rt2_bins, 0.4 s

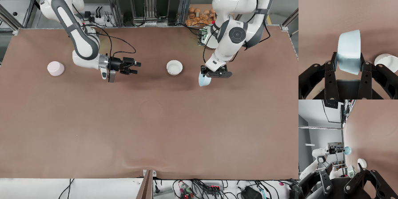R 393 -49 265, 2 95 -32, -2 -32 -95, 88. L 395 379 184, -1 0 -100, -6 -100 0, 47. Camera 855 32 1036, -33 -3 -94, 0 100 -3

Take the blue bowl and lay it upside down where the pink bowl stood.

0 128 128 129 128 128 128 1 125 175 127 155 127 127 231
